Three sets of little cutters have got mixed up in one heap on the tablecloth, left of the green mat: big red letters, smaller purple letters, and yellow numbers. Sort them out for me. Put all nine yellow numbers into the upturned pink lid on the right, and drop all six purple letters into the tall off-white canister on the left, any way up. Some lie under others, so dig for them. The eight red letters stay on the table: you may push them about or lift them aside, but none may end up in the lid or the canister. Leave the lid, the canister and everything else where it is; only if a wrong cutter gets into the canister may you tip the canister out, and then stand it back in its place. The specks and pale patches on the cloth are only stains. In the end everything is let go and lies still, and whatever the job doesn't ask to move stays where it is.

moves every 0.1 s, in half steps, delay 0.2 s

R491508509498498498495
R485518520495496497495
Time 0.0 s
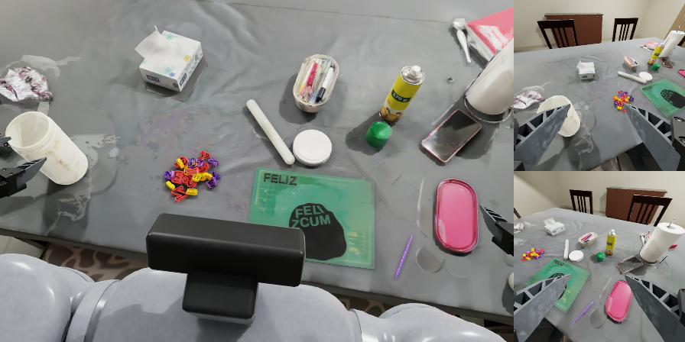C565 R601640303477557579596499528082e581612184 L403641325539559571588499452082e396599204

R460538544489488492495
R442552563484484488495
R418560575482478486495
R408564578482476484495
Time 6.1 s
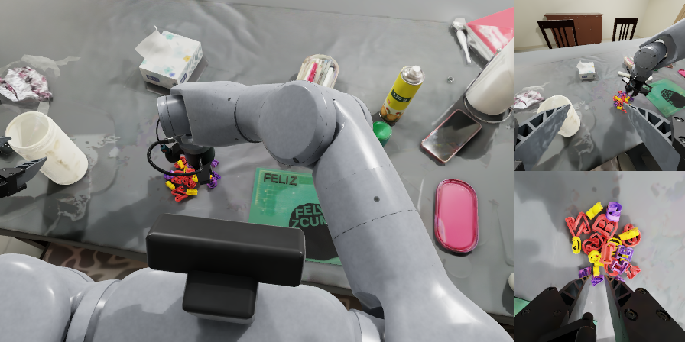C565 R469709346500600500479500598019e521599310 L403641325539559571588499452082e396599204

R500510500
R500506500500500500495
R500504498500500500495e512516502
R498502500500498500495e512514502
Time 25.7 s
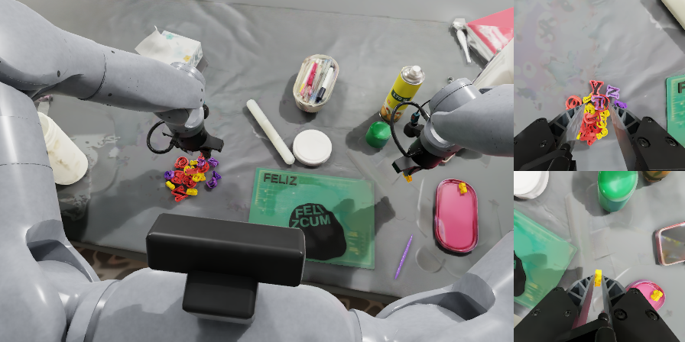C565 R598700341499600500593501538009e596579288 L465707354500600500595500468036e429580321

R619538485500524500500e523560489
R583534486500518500500
R553526488498510498500
R521512495
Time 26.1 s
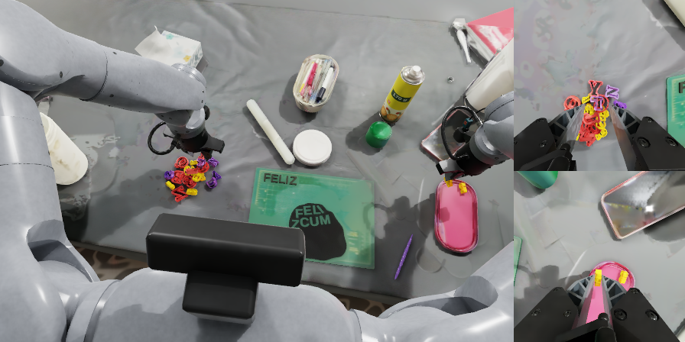C565 R621706339499600501597500522009e600587286 L465707354500600500595500468036e429581321

R506506497 Le492508499
Le492508499
hold
hold
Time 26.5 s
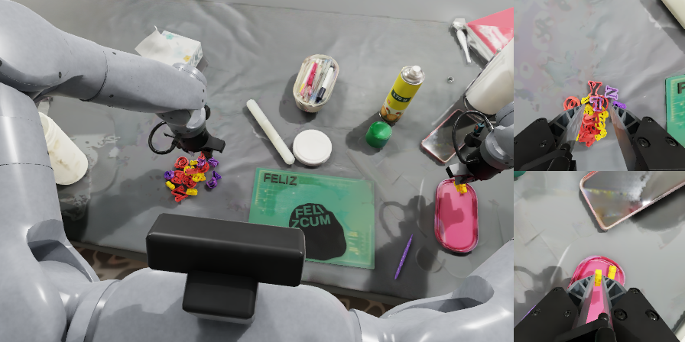C565 R623707338500600500598500521009e600590286 L465707354500600500595500468036e429581321

hold
R500504500 L498508500500498500495
R502508500 L498514500500498500495
R504512501 L498518498
R504514501 L500518500
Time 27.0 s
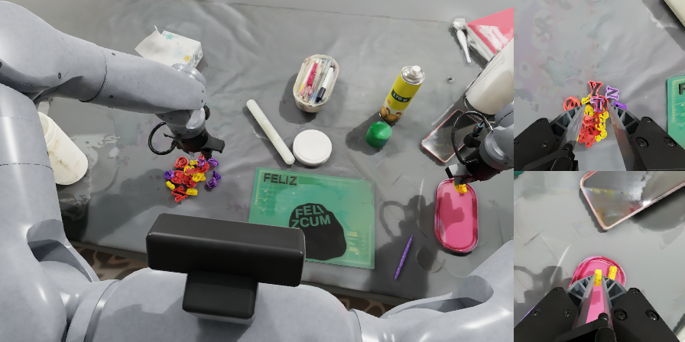C565 R624708338500600500598500521009e600591286 L465708354500600500595500469032e428582322

R504514499 L502516500
R504512499 L502514500
R502506500500500500514 L502510500500500500495
R500500500500500500508 L502504500500500500495
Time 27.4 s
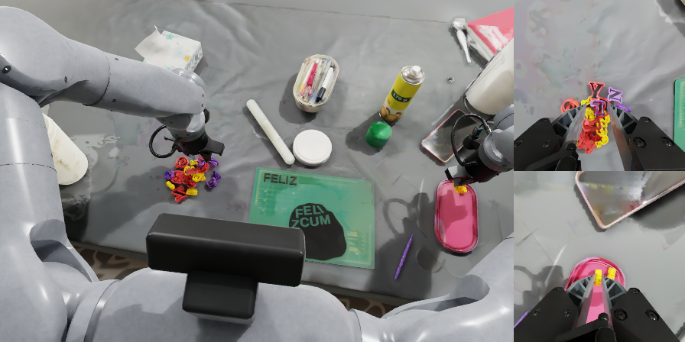C565 R624711338500600500598500521009e599593287 L465711354500600500595500469032e429585322

L504502499500500500495
L504500499500500500495
L502500500500500500495
L502500500500502500495
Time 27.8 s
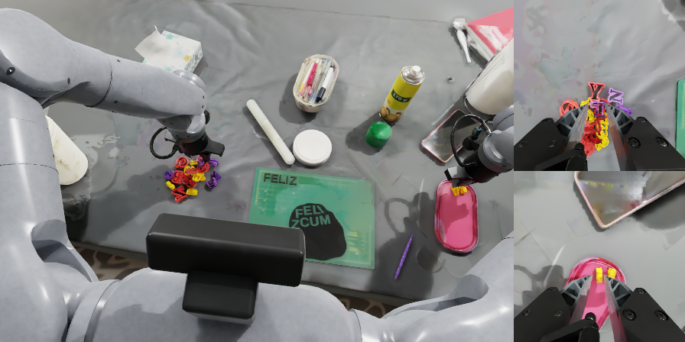C565 R624711338500600500598500521017e599593287 L465712354500600500595500469024e429585322

L502500500500502500495
L502500500500500500495
L500500498500500500495
L500500500500500500495
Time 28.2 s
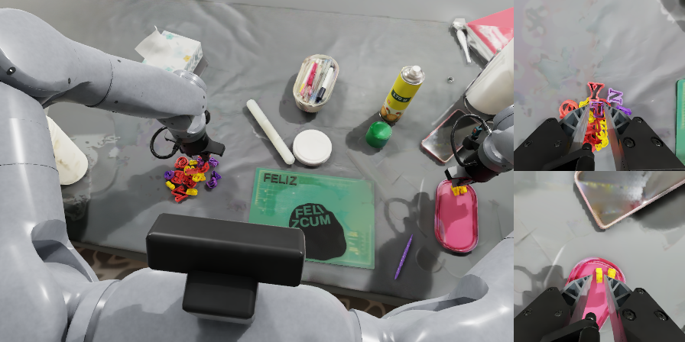C565 R624711339500600500598500521017e599593287 L465712354500600500595500469021e429585322

L500500500500500500508
R500486500 L500486500
R500474500500498500500 L500474500
R486454502502494500515 L500448502
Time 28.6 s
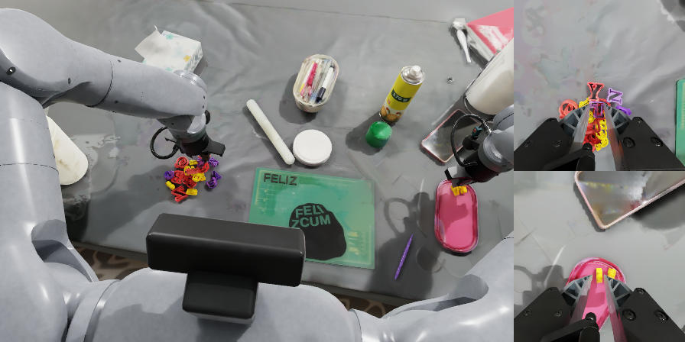C565 R624710338499600500598501521017e599591287 L465711354500600500595500468021e429584322

R472442502500492500515 L500430500
R434452507502488502508 L486430504502510498500
R406470510502486500500 L472440504500520498500
R381484505500486502500 L443460500500540500500
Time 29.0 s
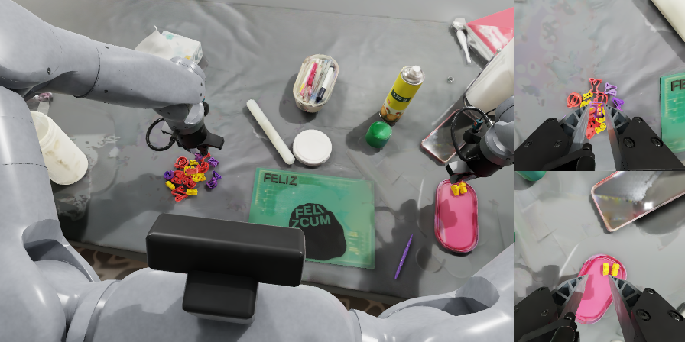C565 R618701339501600500596499527031e600584285 L465699354501600500594499465021e425577319

R376488510500484502500 L425474501502560500500
R386490508500484502500 L417482496500562500500
R400492506500486502500 L421482497498560500500
R430494504500490500500 L441486496498544500500
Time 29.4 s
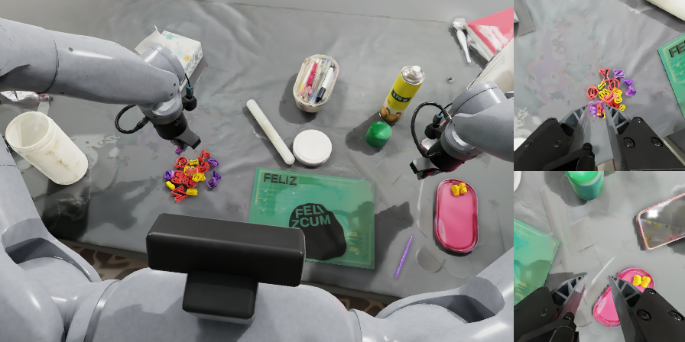C565 R595699340500600500593500536031e598578285 L451693354500600500571500430021e416572314

R456496502500492500500 L459490498500528500500
R480498501 L480494499500514500500
R494500501 L492496499
hold
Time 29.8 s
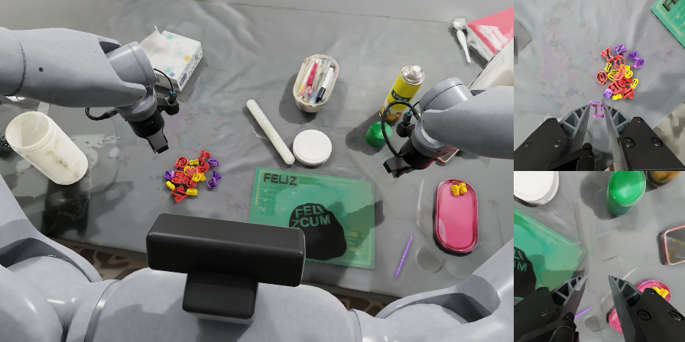C565 R585698340499600500591500541031e596577287 L442691354499600499552500415021e411570310

hold
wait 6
R484500500500500500495 L488490500500496500500
R470500500500498500495 L478480499500492500500
R433502498500492502495 L448456502502482500500
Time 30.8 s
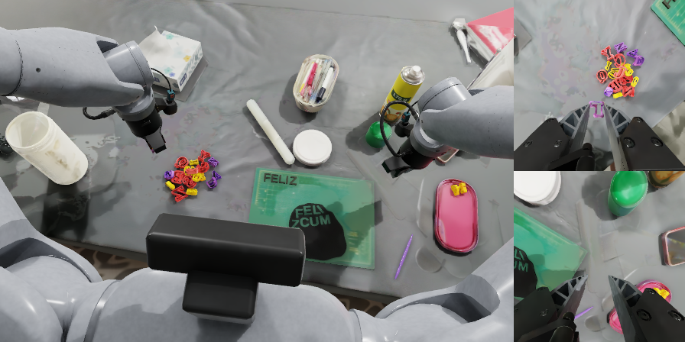C565 R584698341500600501592500540029e595577288 L441690354500600499553499415021e409569308

R404504496500490502500 L427436500500476500500
R378506495500488502500 L409420501502470500500
R370506495500486500500 L402414504502468500500
R364508493500484500500 L395414503502468500500e481452438
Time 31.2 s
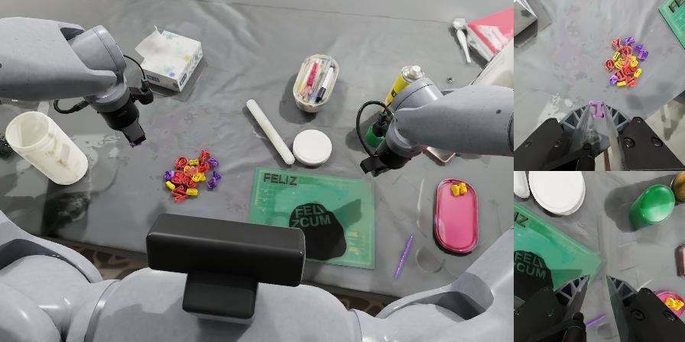C565 R566698341499600502589500545025e590577292 L427678353500600499566499424021e403564300

R364508493500484502500 L392416508504468499500e496450446
R366508493500484502500 L378434506502466502500
R366506493500484500500 L369454505503466504500
R364506493500484500500 L375482502502468502500
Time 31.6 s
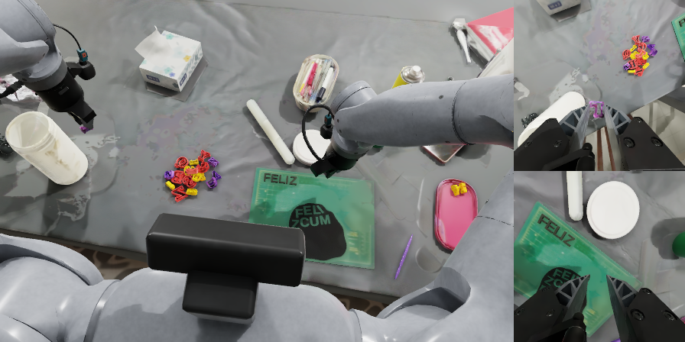C565 R539699341498600503585500553025e578578301 L405663353501600499581498441021e399557290

R364508495500484500500 L383498501502472502500e494508503
R366508495500484500500 L417506500500480500500e506504511
R366508495502484502500 L445504498498488502500
R366508495502484502500e414534522 L474500502500494502500
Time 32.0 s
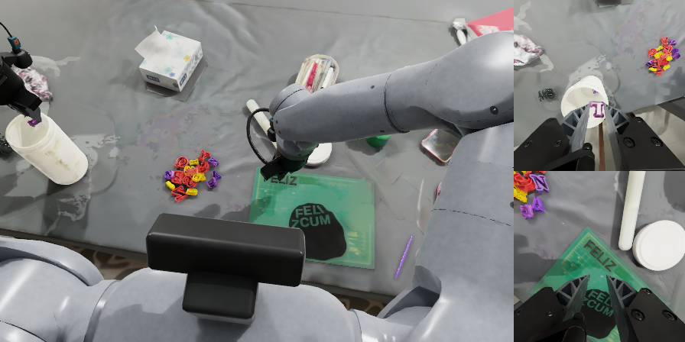C565 R512700340497600503579501561025e562581309 L383661352501600500591499458021e396557287

R366508493500486500500e410538517 L490500501
R363508491500486500500 Le516490510
R362508494500484502500 Le518488514
R362508494500486502500 L496498499
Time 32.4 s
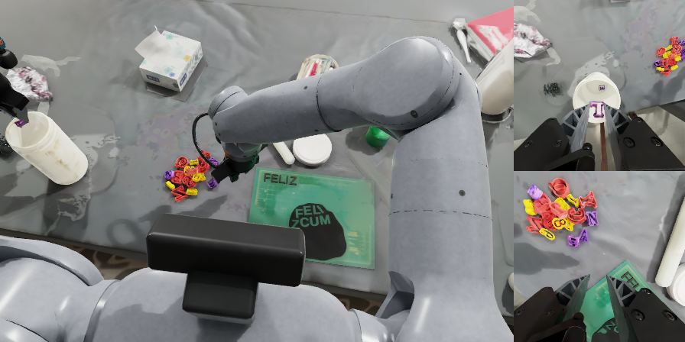C565 R485701340496600504573500568025e543588313 L381662353502600500592499460021e397558288

R364508493502488502500
R376516492502488502500
R387526490500490500500
R424530491e437566473
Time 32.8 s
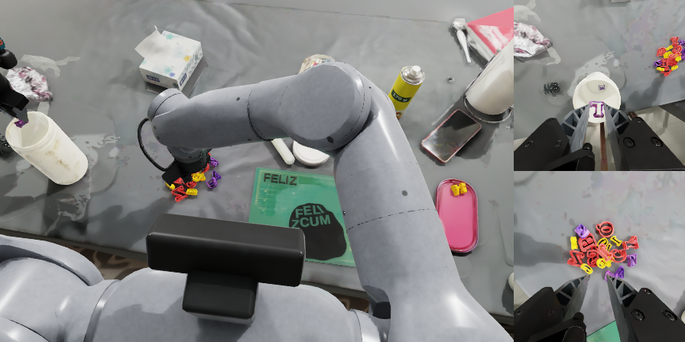C565 R458703340495600504567500574025e524597311 L380661352500600500592500460021e399557289

R452528491e467554481 Le516492512
R481518493 Le516492512
R493506495
hold
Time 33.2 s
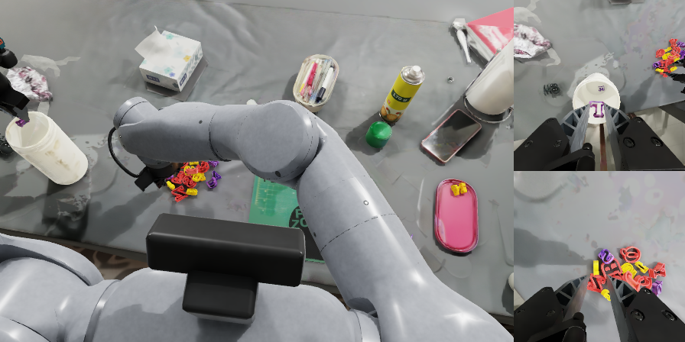C565 R448708339495600504565500576025e514606307 L380661353500600500592500460021e400556290

hold
hold
R498504500500484502495 L500506502
R496506501502470502495 L500512502
R500504500502482500495 L500514502
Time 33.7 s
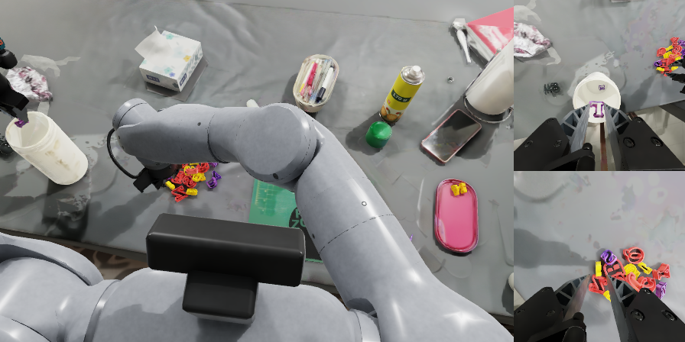C565 R447708339494600504561501579023e513606306 L380662352501600500592499460021e400556291

R500500500500496500495 L500514502
R502506502 L500508500500500500514
R503512504 L500502500500500500508
R502516500
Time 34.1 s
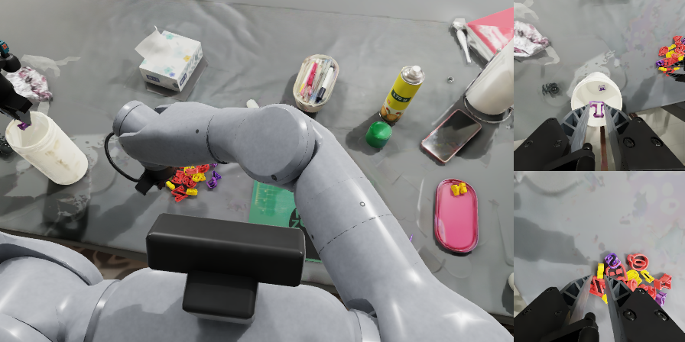C565 R447709339493600504555500584016e513607306 L380664352500600499592500460026e400557291

R500516498 L500498502
R500516498
R499516496
R500510498500500500495 Le509496507
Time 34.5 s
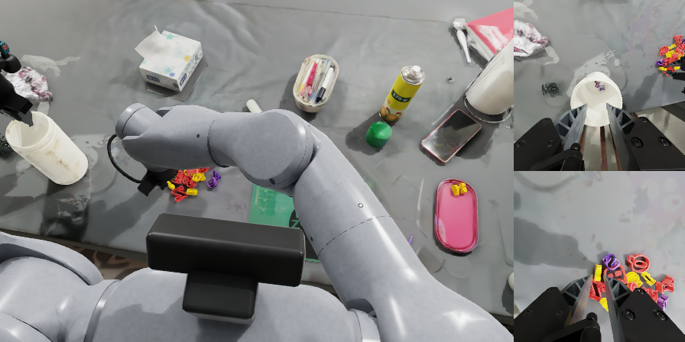C565 R447712340494600504554500584016e512609306 L380664352500600499592500460029e401557292

R500504498500500500495 Le511494506
R500500500500500500495
R500500500500500500495
R500500500500500500495
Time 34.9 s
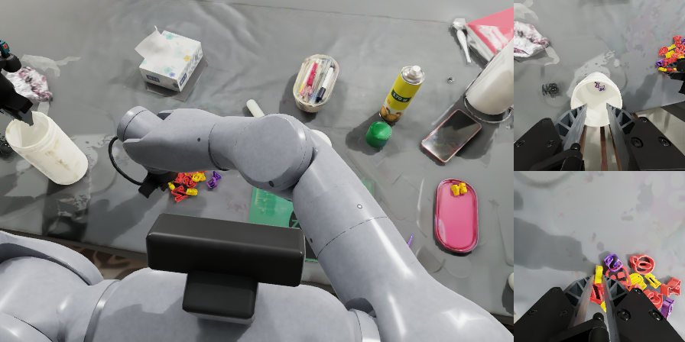C565 R447713339493600504554500584010e512611305 L380664353500600500592500460029e401556292

R500500500500500500495
R500500500500500500495
R500500500500500500495
R500486500500500500508
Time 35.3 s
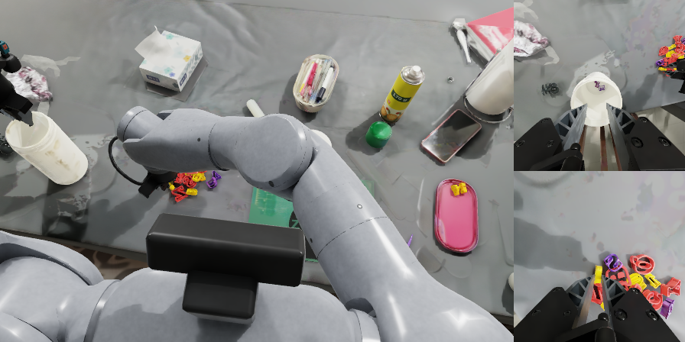C565 R447713339493600504554500584009e513611305 L380664353500600500592500460029e401556292

R500472500
R510452503
R521440505500498498500
R555450504499490496500
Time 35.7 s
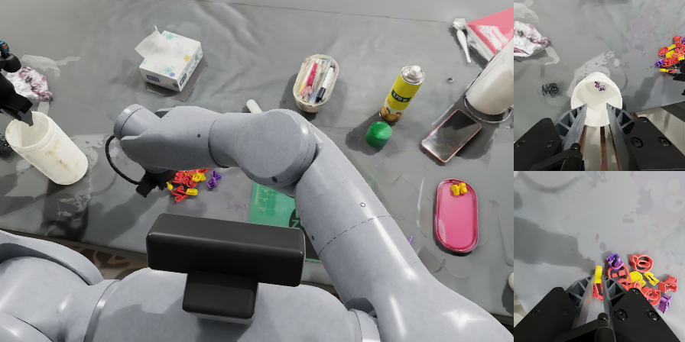C565 R447708338493600504554501584009e515607307 L380664353500600500592500460029e402556292

R587464502499484494500
R605472501497484492500
R603472501497484492500
R577480503497488494500e537440505
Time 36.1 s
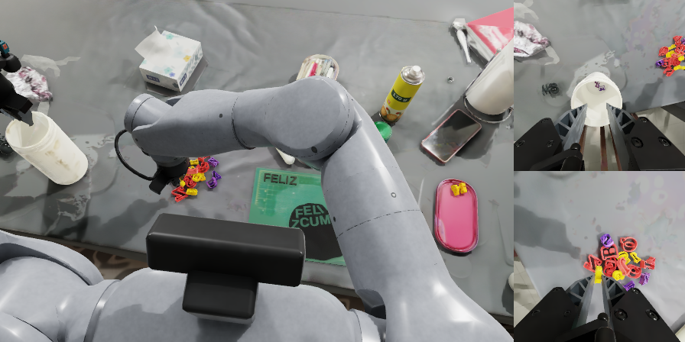C565 R461700337497600501545500589009e525597311 L380664353500600500592500460029e402556292

R551486503497494496500e510444497
R527490508
R508496503
hold
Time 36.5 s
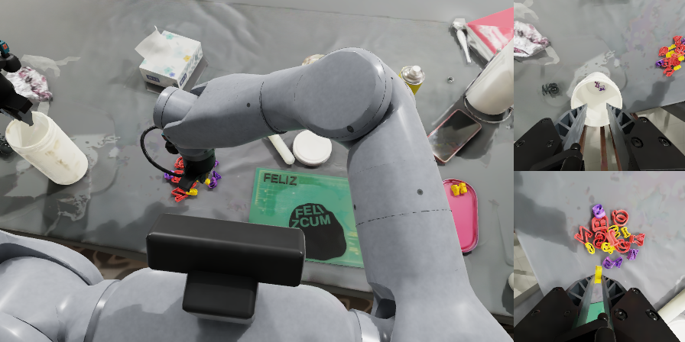C565 R472697337500600499539501592009e531588312 L380664353500600500592500460029e402556292

hold
R514500502502504500500 L516500498500506500506
R529500502502508500500 L530498498500512500506
R567500502500516500500 L568494494500528500500
R597500502500522500500e554454498 L598490494500540500500
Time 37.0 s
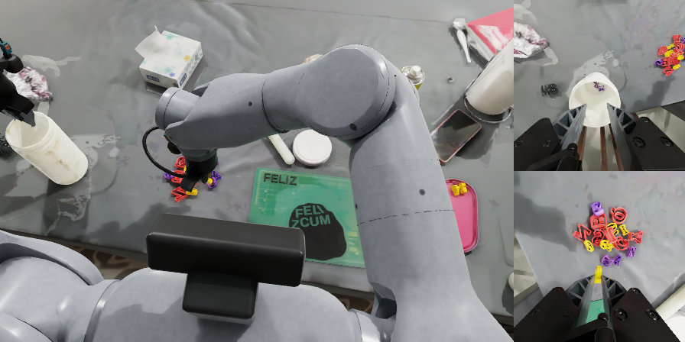C565 R474697336500600500541500591009e534586312 L383664352500600499590500457034e403555292

R624500504500526500500e568448492 L622506490500548498500
R634498507502528498500 L628524490500552500500e515490504
R638498504500532498500 L617556485500554500500e509514523
R635500501500532500500 L607582487500554498500
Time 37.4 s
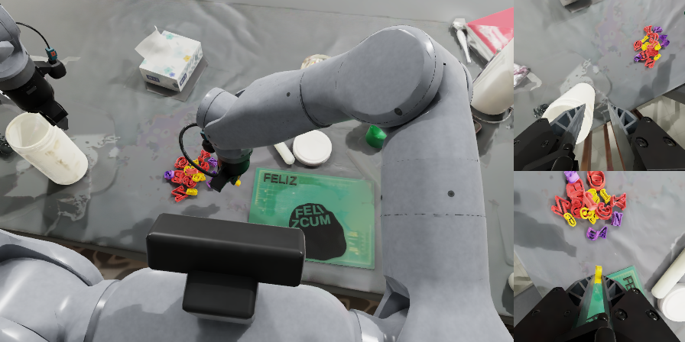C565 R496698336499600500556500583009e547579311 L405666351499600500571501430034e407552294

R635500501500532500500 L596598482496554499500
R635500499498532500500 L595602484496554499500
R635498501500532500500 L590604483496552501500
R635500501500534500500 L590604481496552501500e538566567
